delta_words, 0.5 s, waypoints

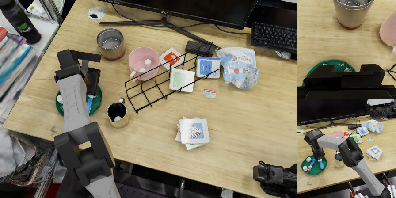R -225 735 364, 9 88 47, 98 0 -19, 22. Camera 753, 0 91 41, 100 0 0

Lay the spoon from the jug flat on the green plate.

R right 1 up 2 near 1 tipaway 0 open 15
